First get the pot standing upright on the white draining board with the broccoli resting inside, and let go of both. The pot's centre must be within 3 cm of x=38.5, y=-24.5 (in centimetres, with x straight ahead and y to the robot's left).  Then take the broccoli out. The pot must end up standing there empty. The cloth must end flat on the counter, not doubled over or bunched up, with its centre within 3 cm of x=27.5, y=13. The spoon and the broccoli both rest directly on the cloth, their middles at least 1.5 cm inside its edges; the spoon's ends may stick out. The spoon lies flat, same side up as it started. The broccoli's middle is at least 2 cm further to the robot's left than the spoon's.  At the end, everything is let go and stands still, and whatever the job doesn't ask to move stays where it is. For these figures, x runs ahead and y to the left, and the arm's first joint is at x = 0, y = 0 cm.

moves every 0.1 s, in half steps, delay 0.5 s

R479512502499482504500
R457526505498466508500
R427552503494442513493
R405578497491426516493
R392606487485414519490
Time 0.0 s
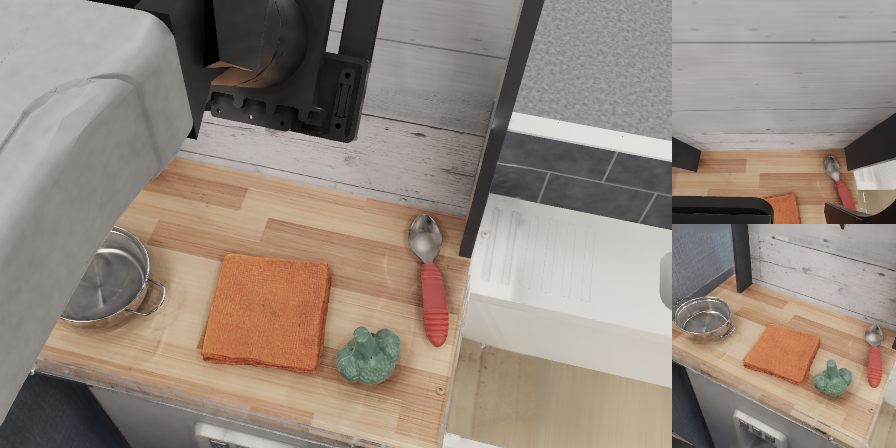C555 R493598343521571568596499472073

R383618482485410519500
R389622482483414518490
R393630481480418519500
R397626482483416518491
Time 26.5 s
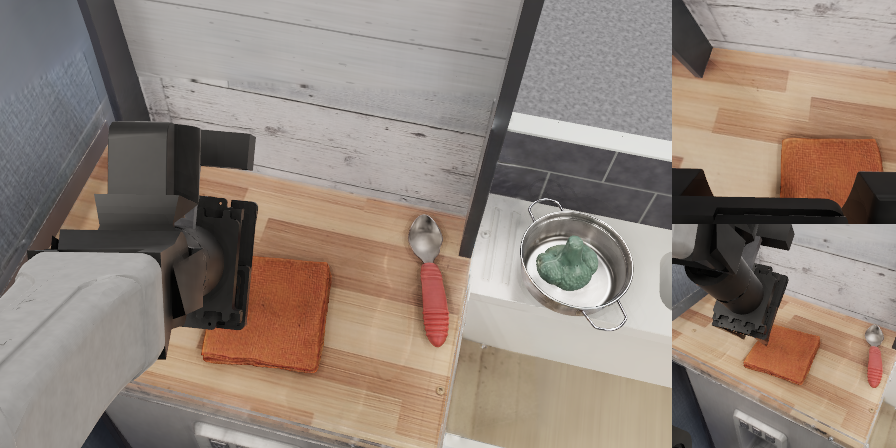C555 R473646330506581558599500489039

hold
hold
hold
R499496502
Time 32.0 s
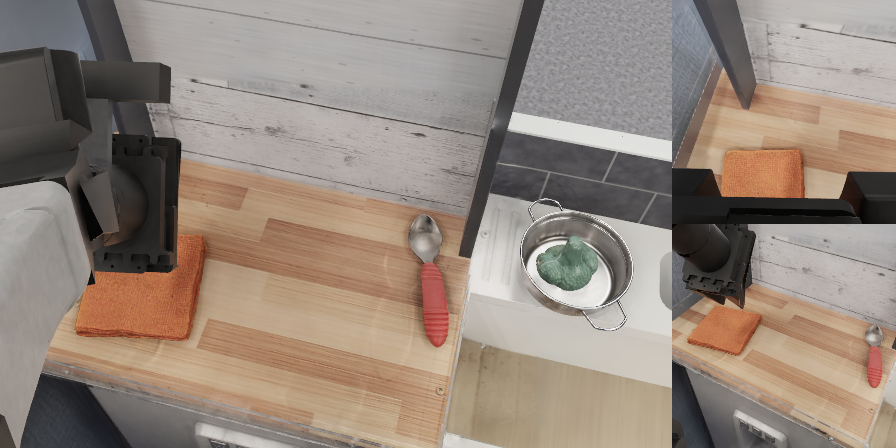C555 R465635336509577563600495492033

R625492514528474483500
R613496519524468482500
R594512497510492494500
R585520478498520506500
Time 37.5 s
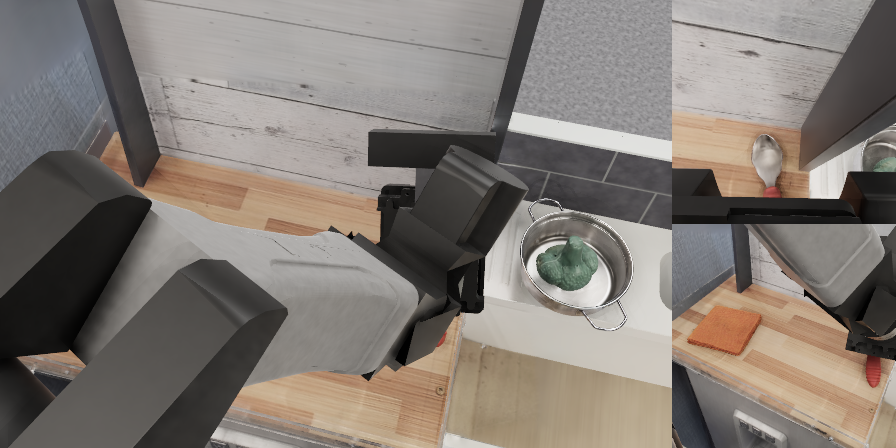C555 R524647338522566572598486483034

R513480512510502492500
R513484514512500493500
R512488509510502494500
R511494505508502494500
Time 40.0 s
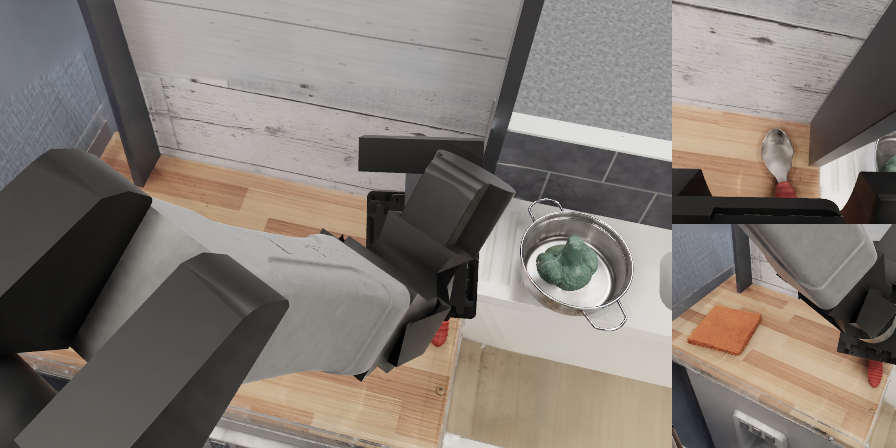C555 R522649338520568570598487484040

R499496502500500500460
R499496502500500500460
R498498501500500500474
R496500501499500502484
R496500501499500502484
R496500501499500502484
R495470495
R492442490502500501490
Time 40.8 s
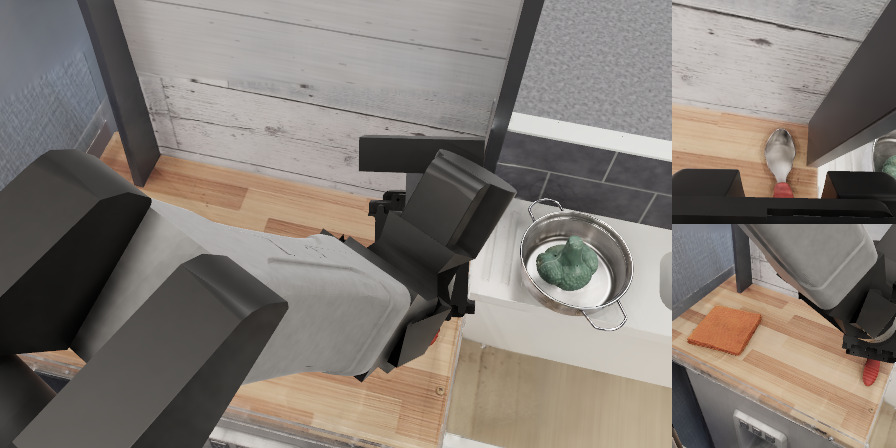C555 R522649338521568570598486484016

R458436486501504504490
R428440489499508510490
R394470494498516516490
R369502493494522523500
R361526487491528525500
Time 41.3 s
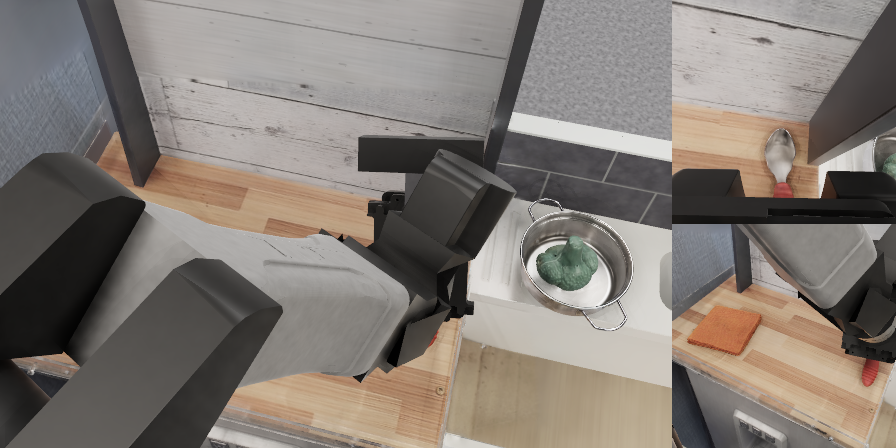C555 R521647336520569570598487484016

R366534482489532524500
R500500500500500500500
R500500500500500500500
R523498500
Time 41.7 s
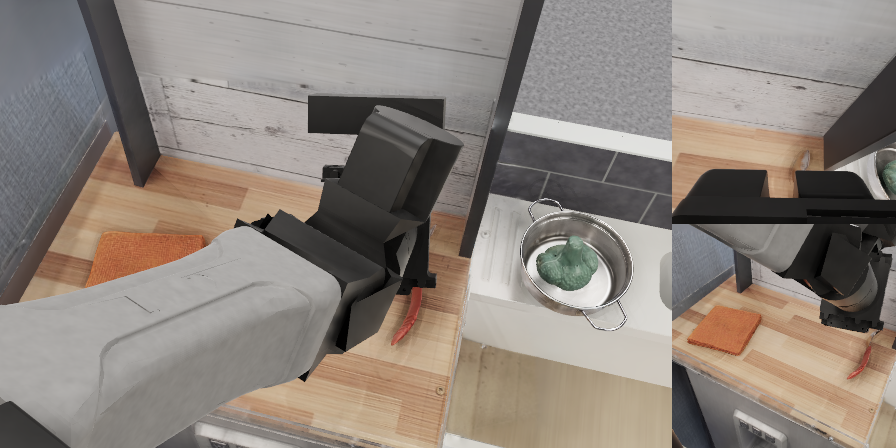C555 R510635338520565574598489484000

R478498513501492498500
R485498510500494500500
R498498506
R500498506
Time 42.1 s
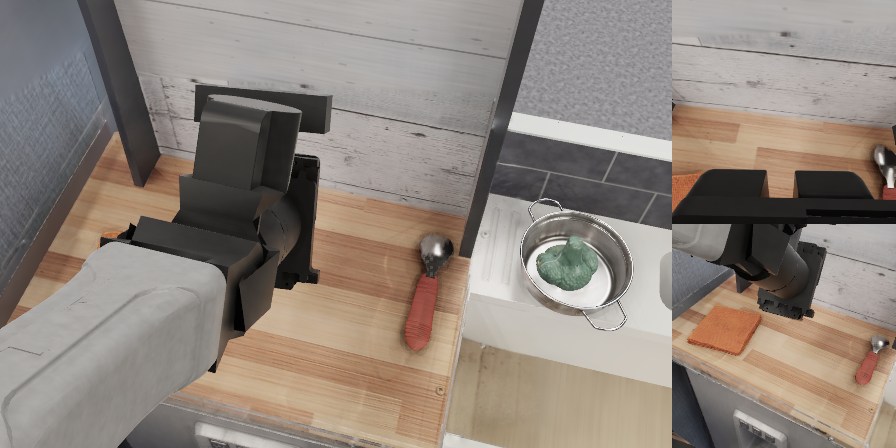C555 R493637338517568571598496481000

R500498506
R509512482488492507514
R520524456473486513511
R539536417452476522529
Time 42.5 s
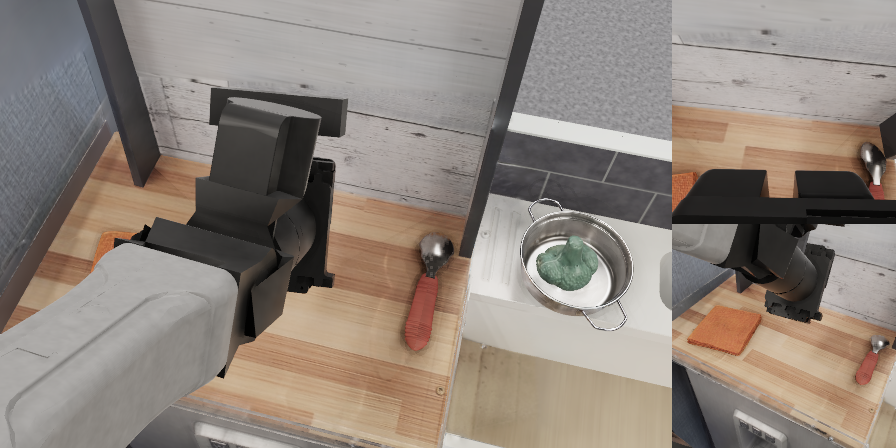C555 R493637338516568571598495482000

R546544386438464531516
R580526427457490521521
R607504473481518507509
R572494501496516499506
R540492511501508496500
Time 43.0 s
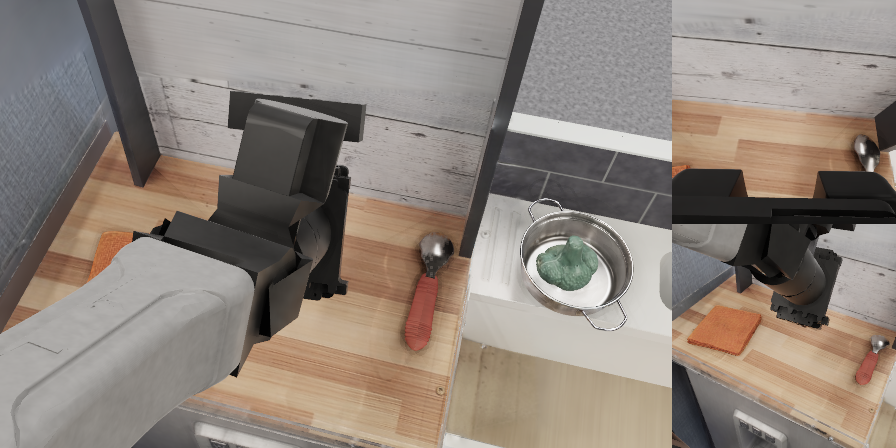C555 R497638335514573567598497482017

R515498506
R509502505
R509502505
R509502505
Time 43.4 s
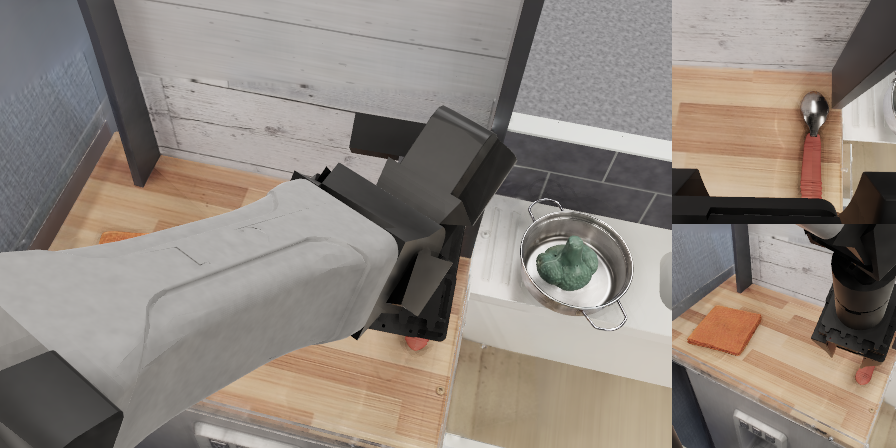C555 R514640325511585552597502477042

R507502504
R507500504
R505498504
R503498503
R503498503
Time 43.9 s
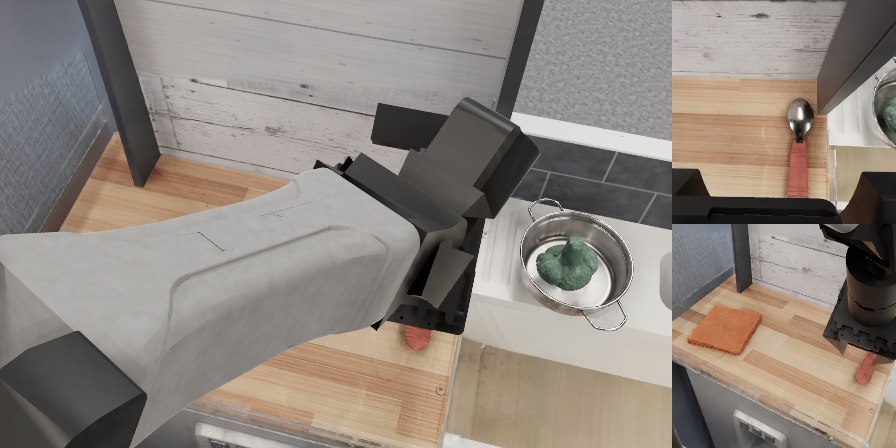C555 R515640326511585552597502477041

hold
hold
R521502508503502497500
R538502514505504495500
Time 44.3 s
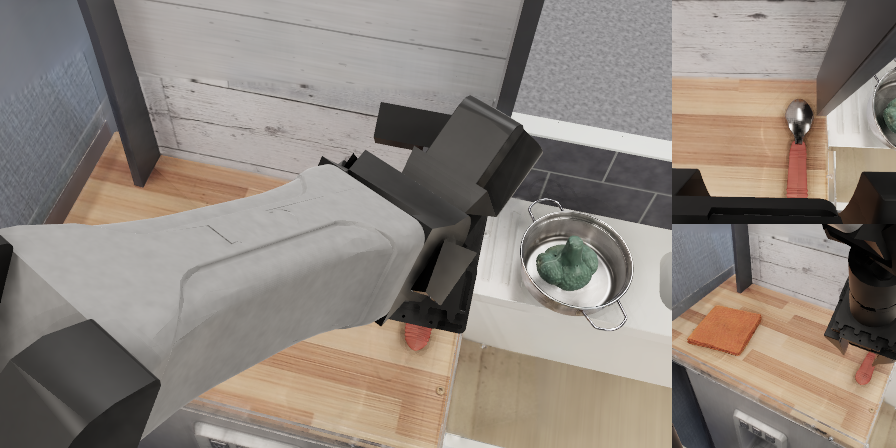C555 R515640326511585551597502477041

R543510518506502493500
R541512517508502492500
R527518514508500494500
R516522509505500495500
R511526507505502495500
R503530505505502495500
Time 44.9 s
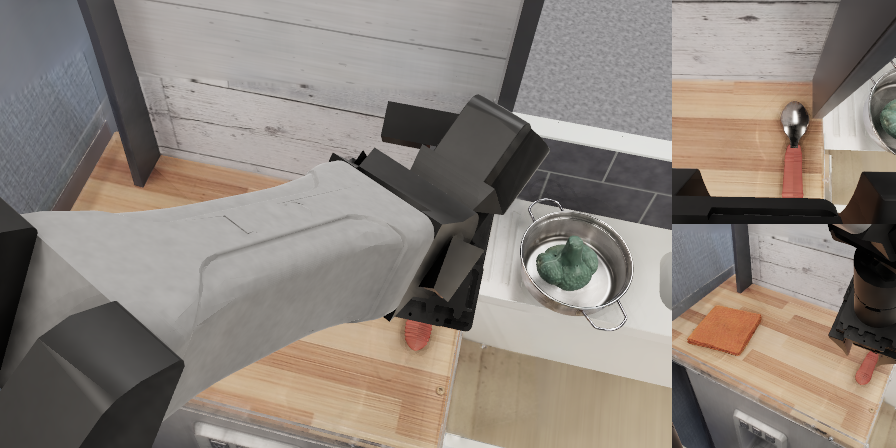C555 R519641327512585551597501475041

R485540488499502502500
R467550470491500510500
R467544468489500511500
R472536474491500510500
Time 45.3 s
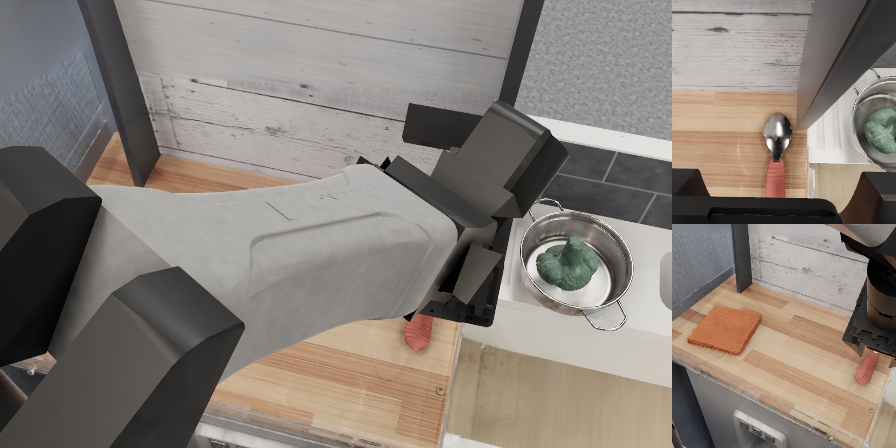C555 R523643330515583554597498475041

R472536474491502512500
R474536472491502512500
R473536472491502512500
R472536474491500510500
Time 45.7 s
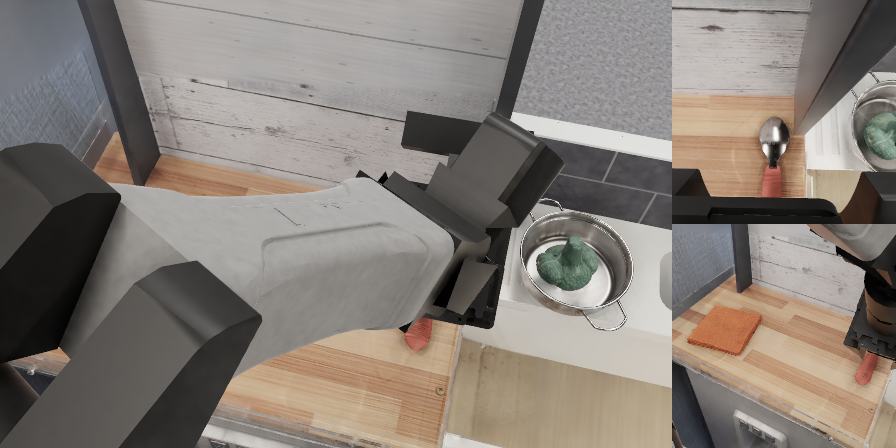C555 R523645331517582555597497475041

R472536474491500510500
R472536474491502510500
R474536472491502510500
R473536472491502510500
R474536472491502510500
R472536474491500510500
R472536474491502510500
R500500500500500500500
hold
hold
hold
R491498493497500503500
R485496488494502507500
R478496482493502509500
R472498474491502512500
R470504473491502512500
R467510470490502514500
R469516471491502512500
R469522471491502512500
R471526471489502511500
R471532471489502511500
R470534473491502512500
R470536473491502512500
R470536473491502512500
R470536473490502514500
R470536473490502514500
R470536473488502513500
R471536471489502511500
R471534471489502511500
R470536473490502514500
R470536473490502514500
R470536473488502513500
R470536473489502511500
R471536471489502511500
R470536473490502514500
R470536473490502514500
R500500500500500500500
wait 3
R498484499
R496468499
R488460491497500503500
R482452483496500507500
R473456476493502509500
R469464471493502511500
R471480476493502509500
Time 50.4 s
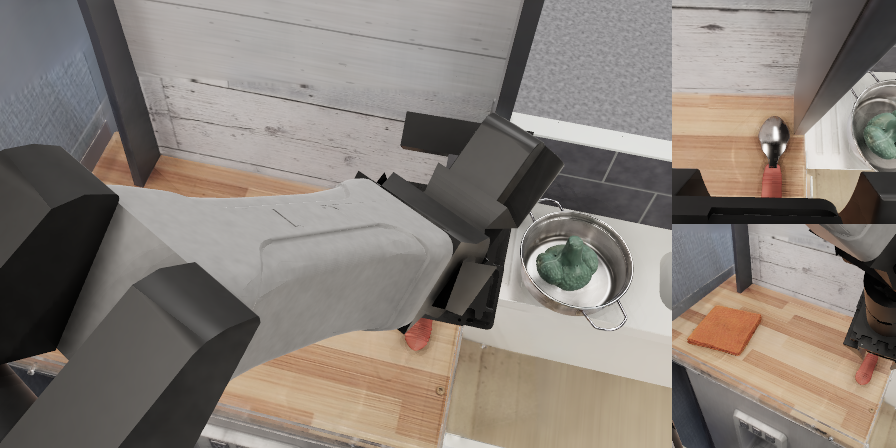C555 R523645330517582555597497475041

R478490482496502505500
R488498492
R492504498504502501500
R496510501
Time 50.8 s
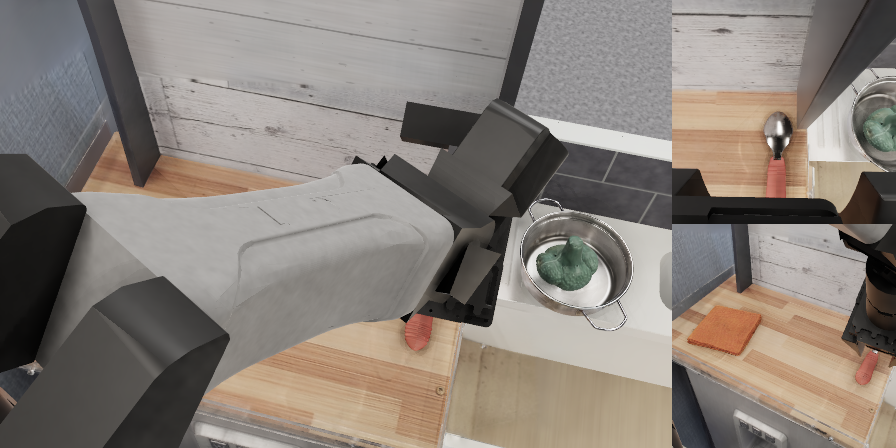C555 R521642329515584553597499475041

R497514503504502499500
R496516501502502501500
R491520495499502502500
R489518493
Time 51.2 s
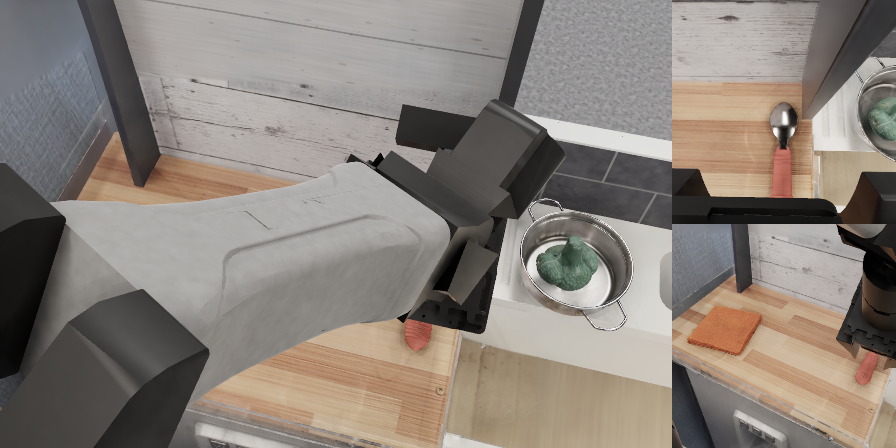C555 R520642327513585551597500475041

R489514493
R491510495
R492508498
R492508498
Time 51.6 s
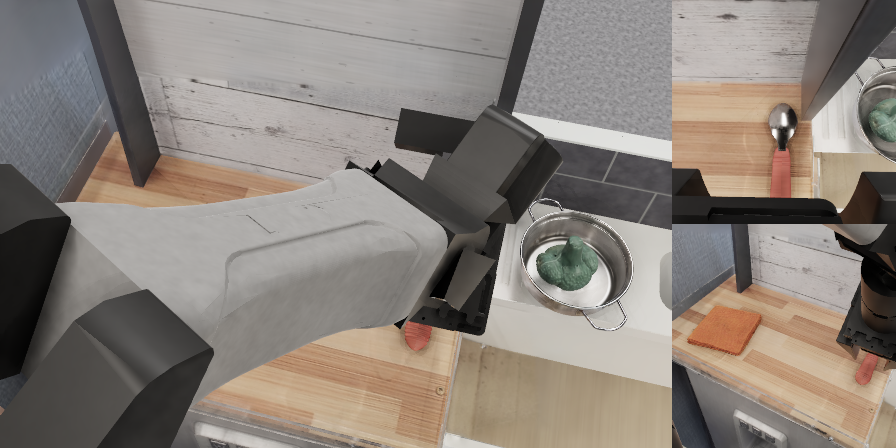C555 R520643327514584552597500475041

R492508498
R492508498
R494506498
R496502501
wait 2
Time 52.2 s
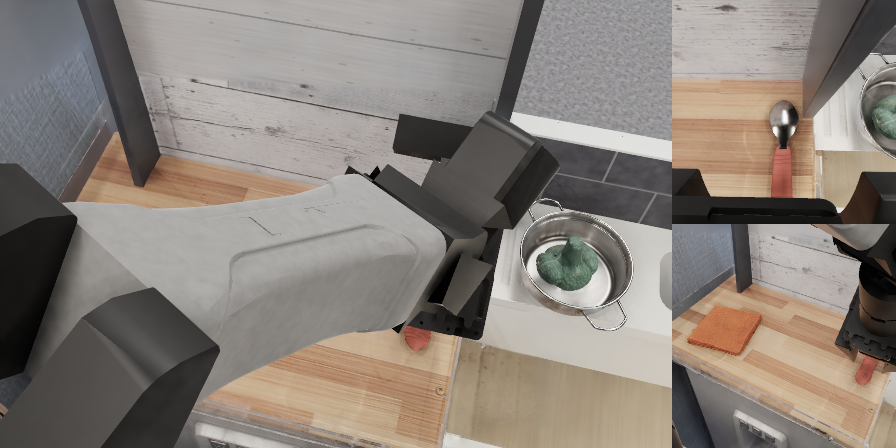C555 R519644326513585551597500475041

hold
hold
R502506501
R503512503
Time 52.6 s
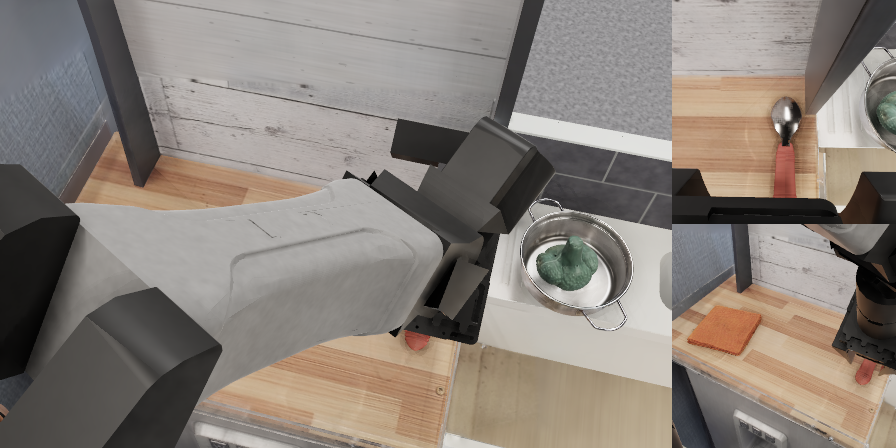C555 R518644326513585551597501474041

R503518503
R503520503502500499500
R503518503
R503514503
R507510506
R507506506
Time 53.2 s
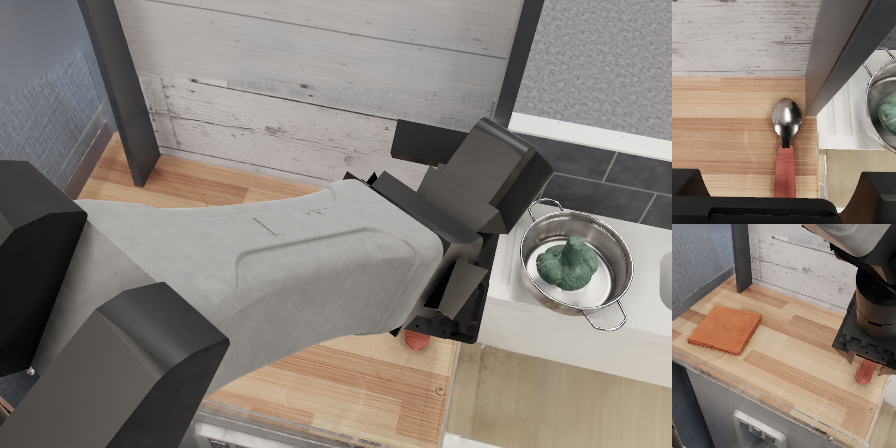C555 R519646327513585551597501474041

R505504504500500500500
R502502501
hold
hold
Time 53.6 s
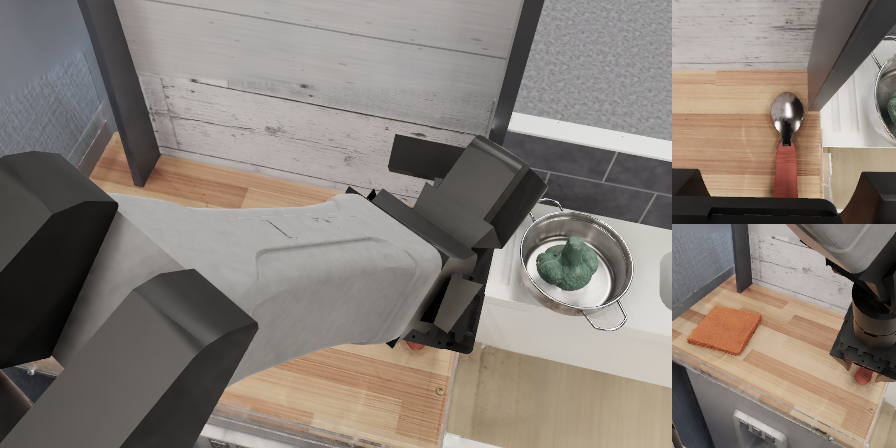C555 R518649326513585551597501474041

hold
hold
R502498501500500500460
R502498501500500500460
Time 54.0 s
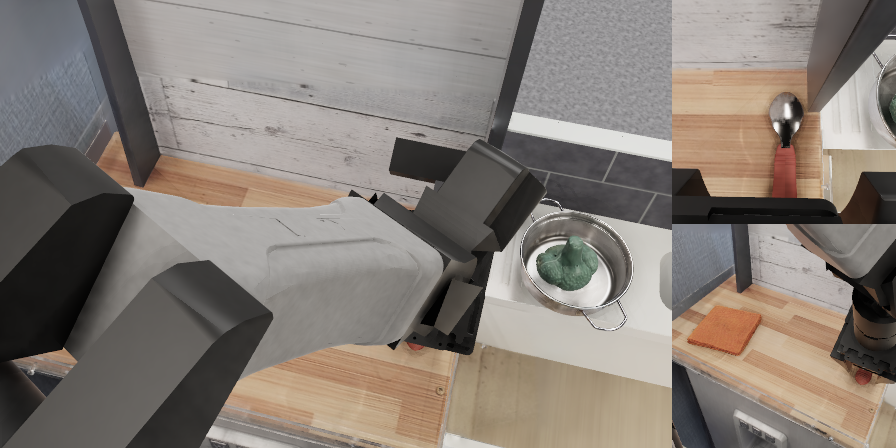C555 R519650327513585551597501474041

R502498501500500500473
R502498501500500500480
R502498501500500500481
R502498501500500500481
R498474499
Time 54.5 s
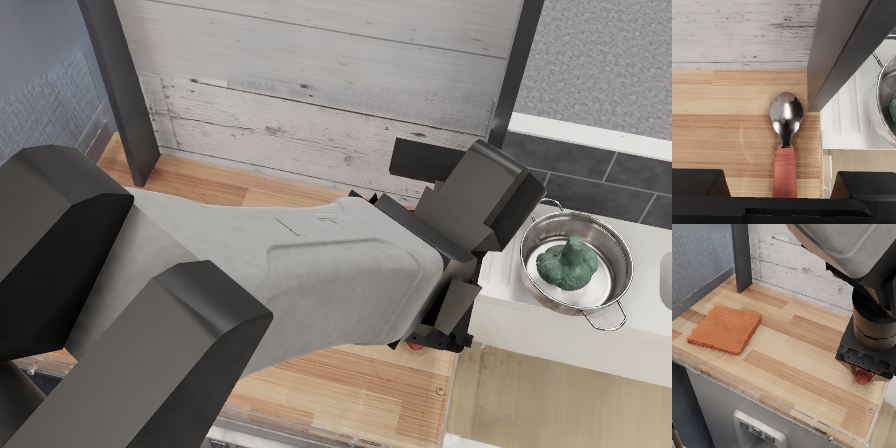C555 R519650327513585551597501474023

R497450497501500498490
R477434471495500503490
R459422447491500504490
R438434417479500507490
R423456394468500512490
R416476384461500514490
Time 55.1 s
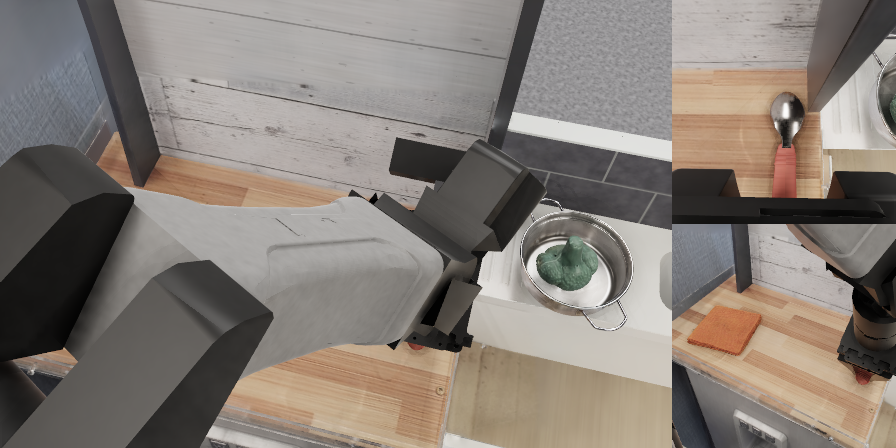C555 R518650326512585551597501474020

R413486379461500514490
R427498397471498509490
R437512412480498505490
R462524448492498498490
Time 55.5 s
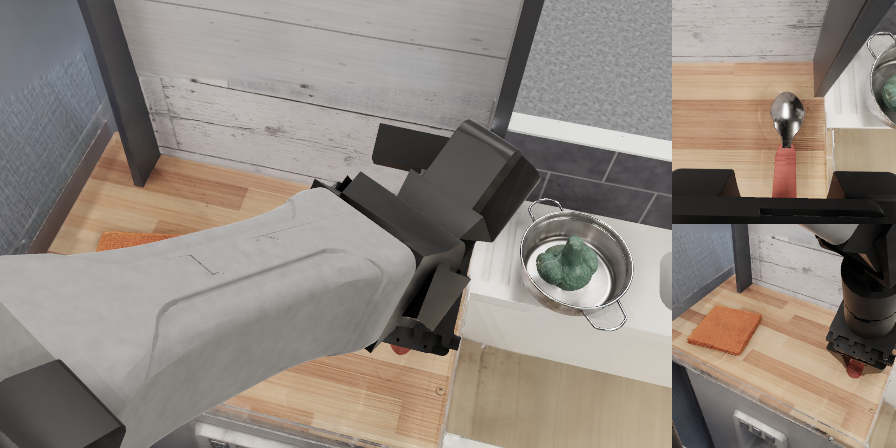C555 R513641320511587548596502474020

R486528482504498493490
R494526492504498495490
R497522497503498497490
R500510500505498495490
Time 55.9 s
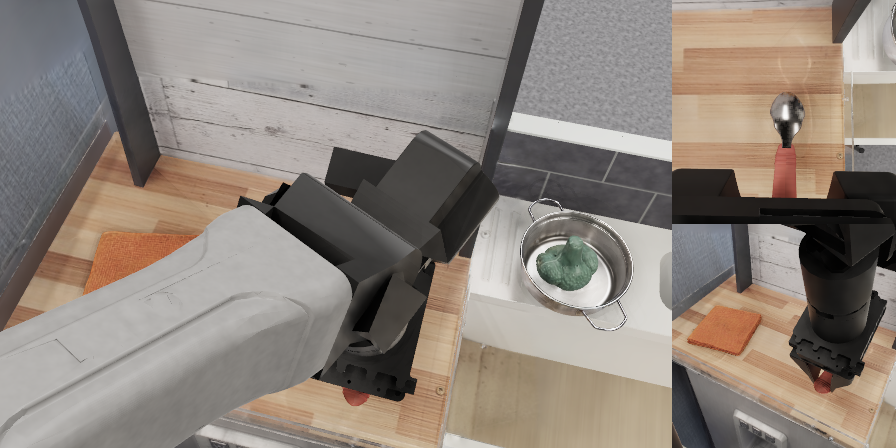C555 R503637307508593536596502473020

R499506502505498495490
R501502502505498495490
R503498505505498495490
R503498505505498495490
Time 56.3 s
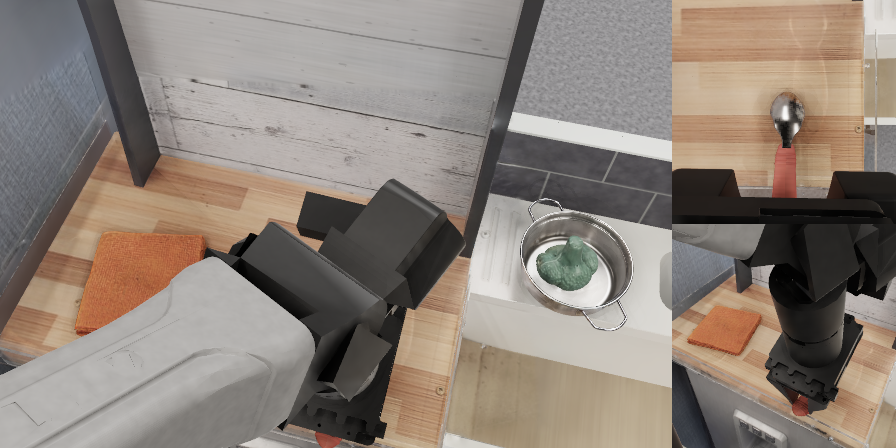C555 R499642301506594533596503473020

R503498503505498495490
R501498502505498495490
hold
hold
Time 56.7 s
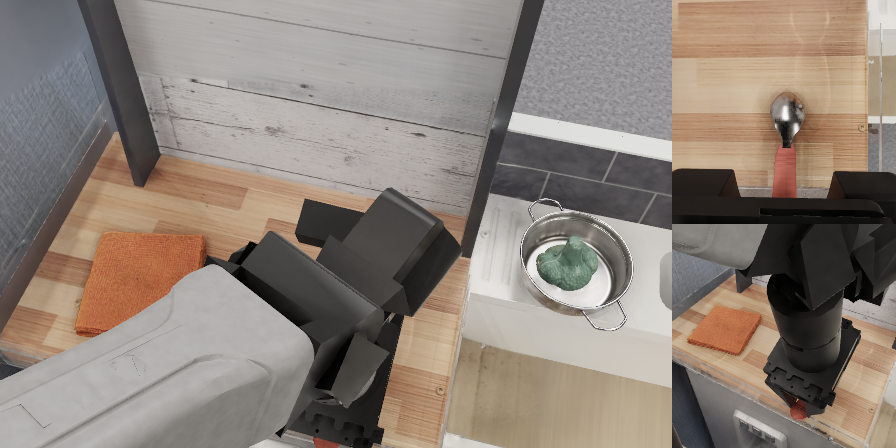C555 R499643301506594533596503473020

hold
hold
hold
hold
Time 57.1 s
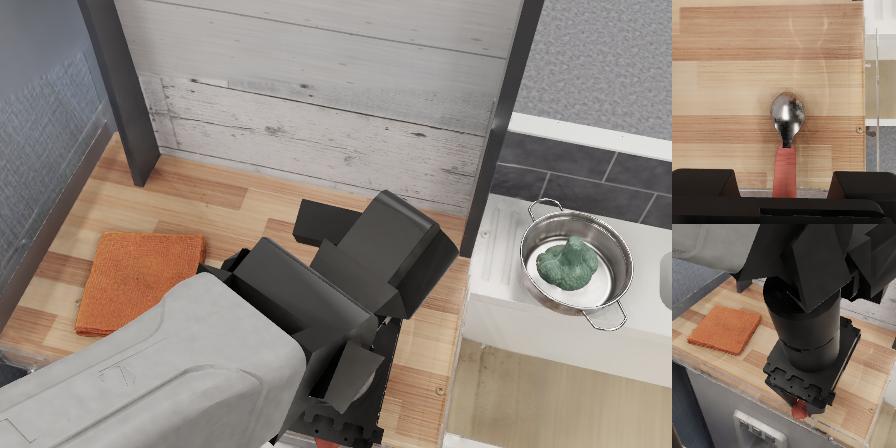C555 R499643301508593535596502473020

R500506500
R500510500
R500508500498500499525
R500506500498500499525
R501502502500500500524
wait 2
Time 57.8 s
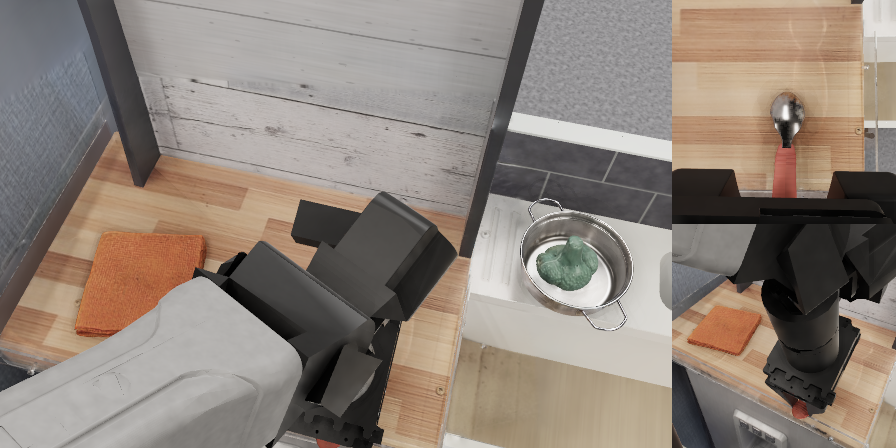C555 R499643301509593535596501474020

R499504498
R499504498
R499504498
hold
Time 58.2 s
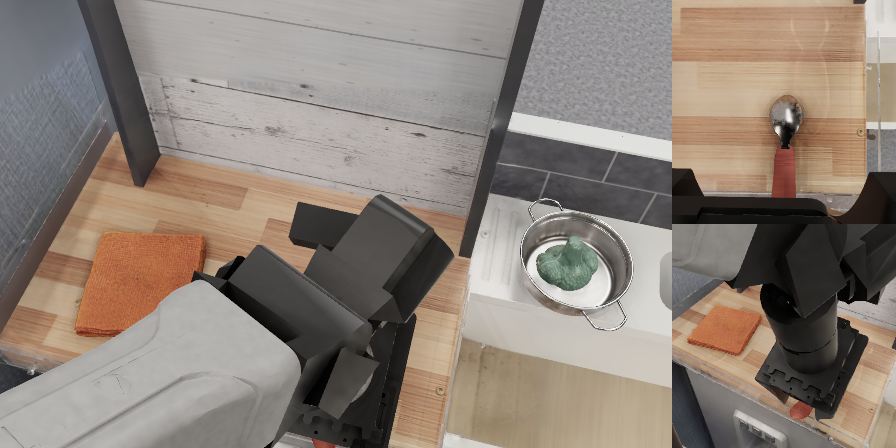C555 R499644302509593536597501474046

R499478498
R499454498500500500500
R503442497490510485500
R509434498479520469500
R519442497471532446500
R533452486463548430500
R534462482463550423493
R532462488466548420493
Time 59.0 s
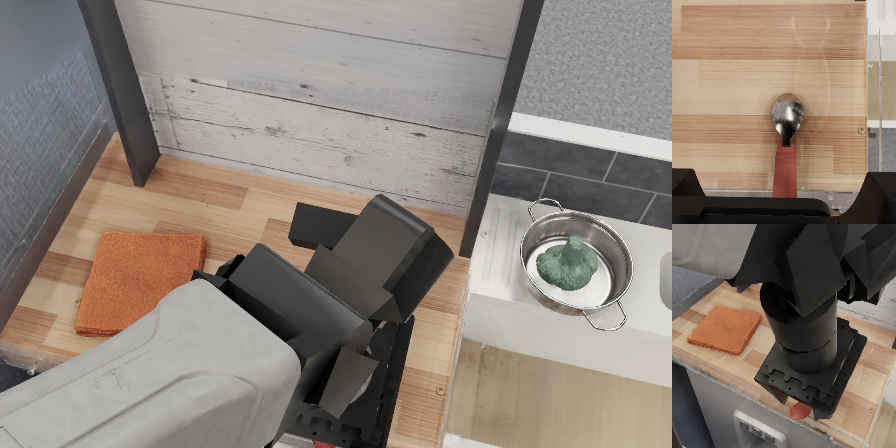C555 R499642301510593534597499474045

R522460496469538423500
R513458504473530426500
R507458506473524430500
R503460505473520432500
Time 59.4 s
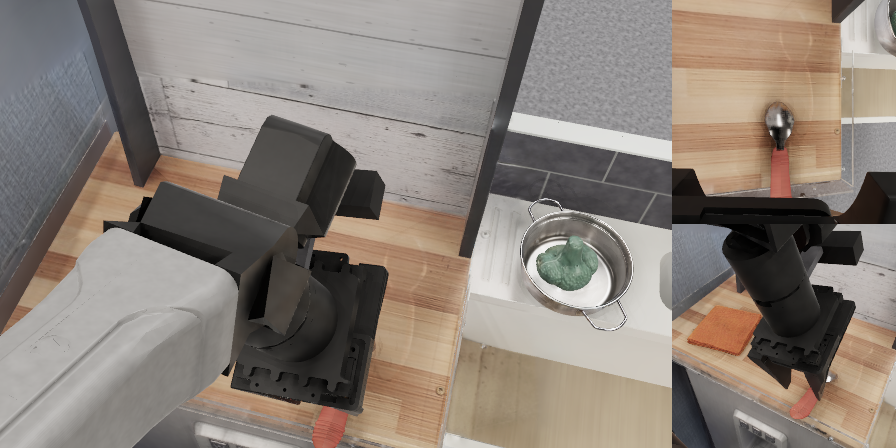C555 R499637304538591517590468471040

R498464506472516436494
R496466507471514440494
R491490512477512454500
R485510519484508469500
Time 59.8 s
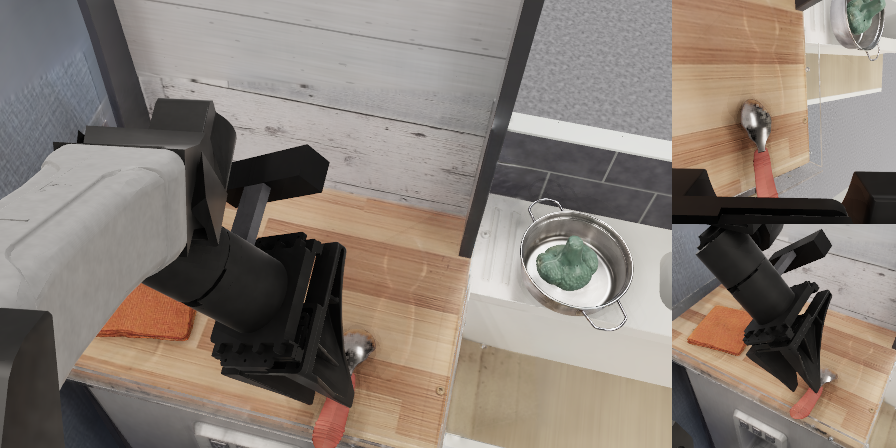C555 R499636305568574495570434474037

R486528521495506486500
R487538525503502497500
R491528518501502502500
R490526514496500505500
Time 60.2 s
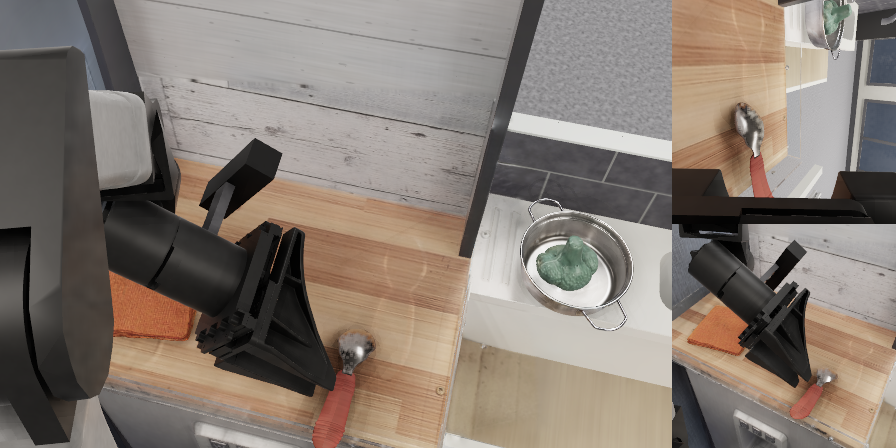C555 R498637307583553482550415484029

R490516514
R490510514
R490506514503500505500
R490506514503500505500
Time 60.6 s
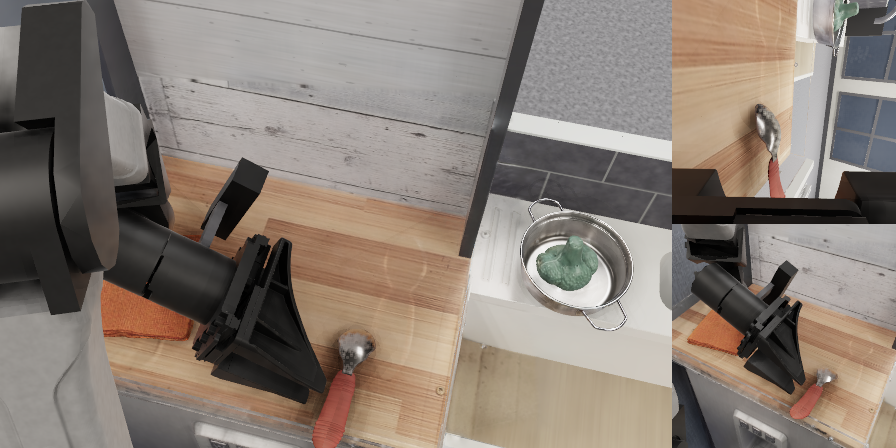C555 R496642307587544476543410491030

R490506514503500505500
R492506512
R496504507
R498502501
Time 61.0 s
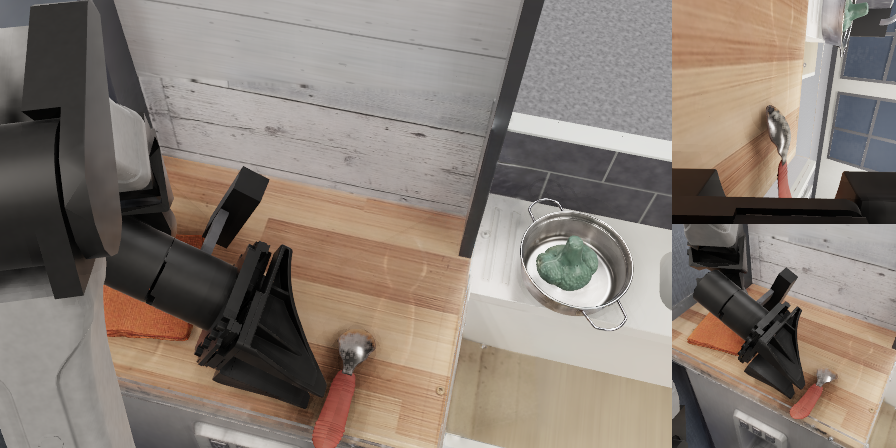C555 R496643307587543476543410493030

hold
hold
hold
R508504500
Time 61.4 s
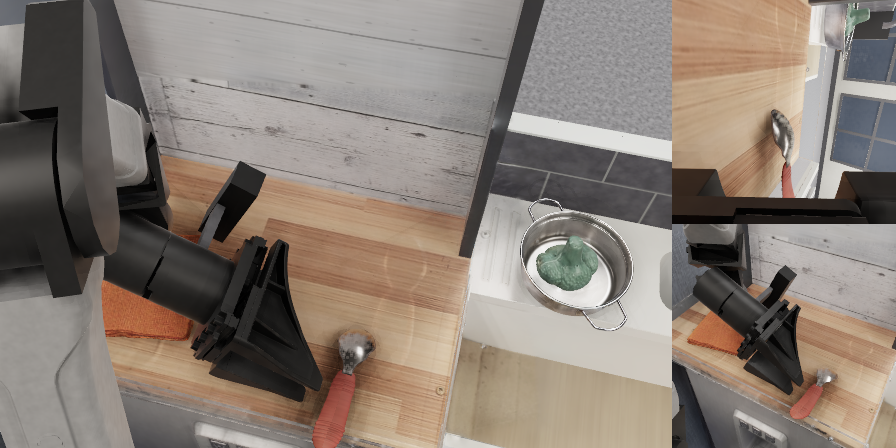C555 R496644309586545477544411492030

R516510502502498501500
R525512499
R533512493
R540506484
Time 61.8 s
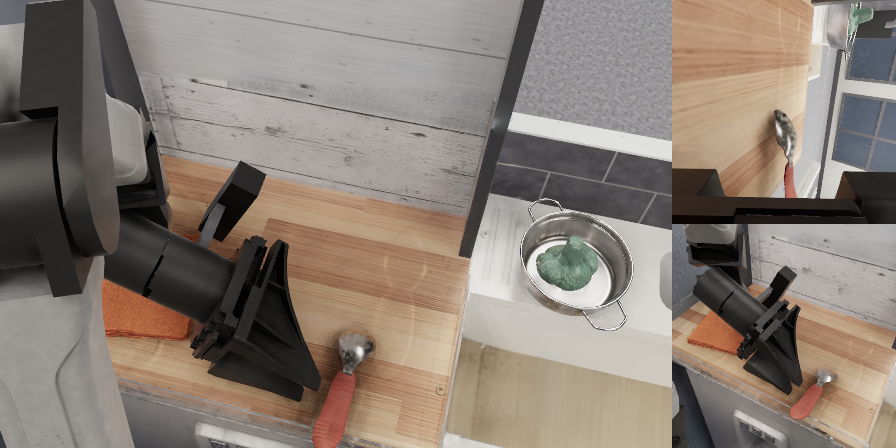C555 R495644309586546476545411492030

R540498482499498496500
R535496485
R533496486507500496500
R526496488507500496500
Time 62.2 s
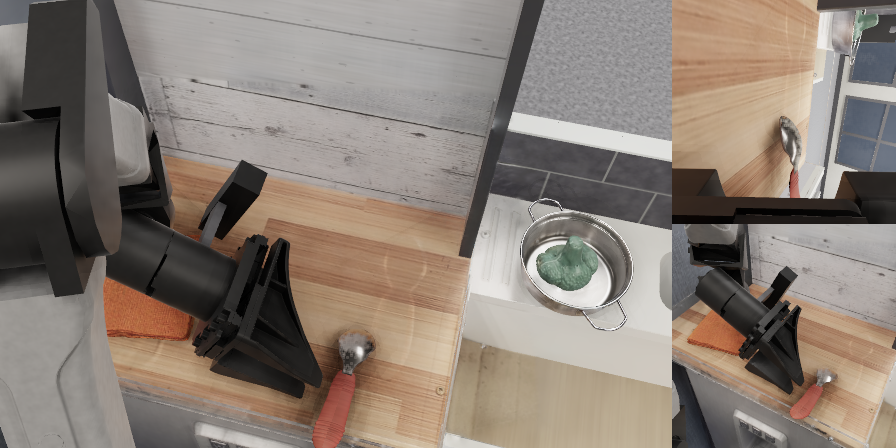C555 R496646310585547477547412492030

R524494490507500496500
R518494488507502496500
R516494488507504496500
R513494489507504496500
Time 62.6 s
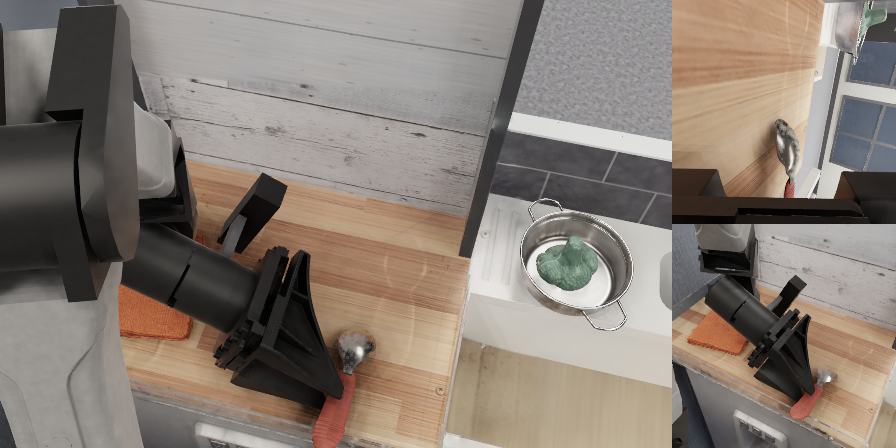C555 R500647308585546476547412496030

R511494489507504496500
R511494489507504496500
R511494489507504496500
R508494492507502498500
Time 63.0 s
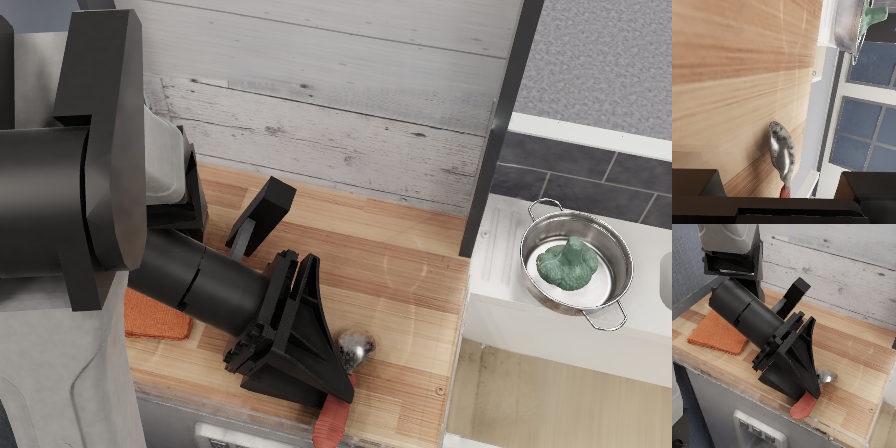C555 R502647307585546476547412496030

R505494497505500497500
R502494501
R501494502
R500494500
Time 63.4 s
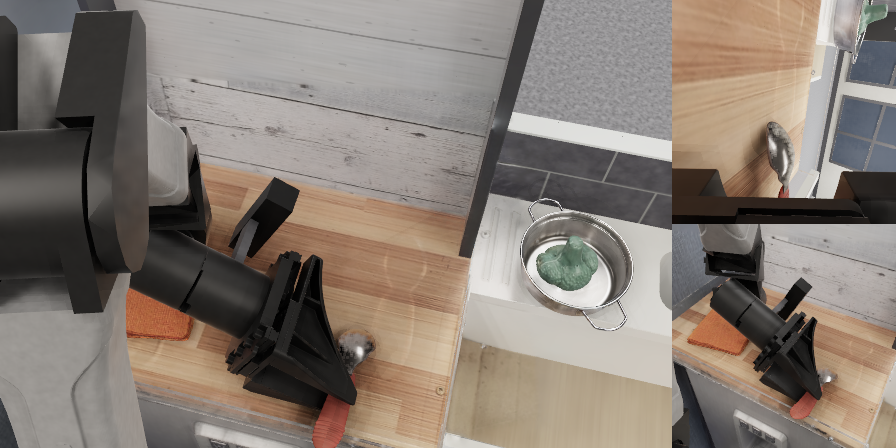C555 R503647307585546476546412495030

R500496500
R500496500
hold
hold
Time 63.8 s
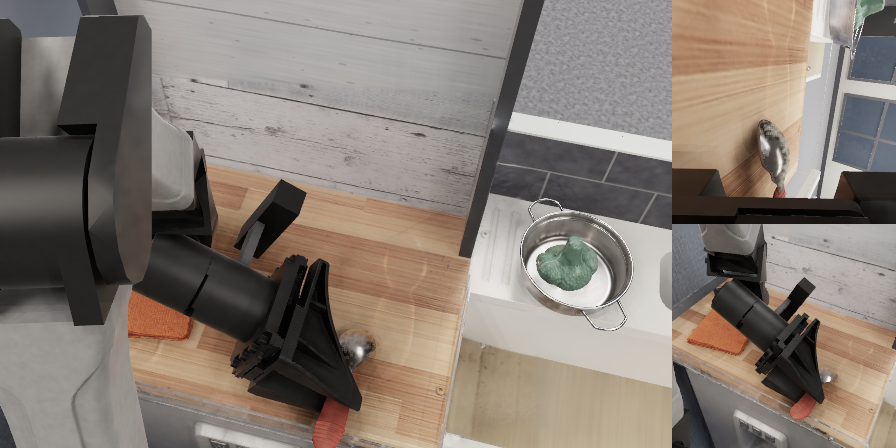C555 R504646306585546476546412492030

hold
hold
hold
hold
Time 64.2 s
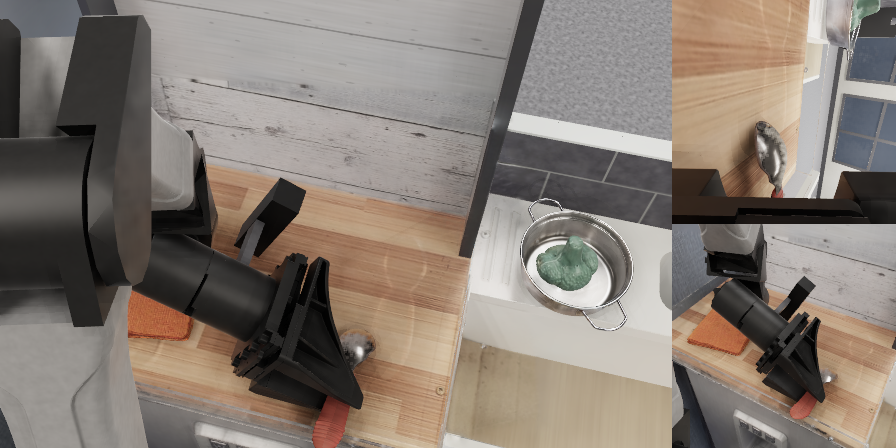C555 R504646306586546477545411492030

hold
hold
R499498498498500499470
R499498498498500499470
R499498498500500500483
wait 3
R495480503501502511496
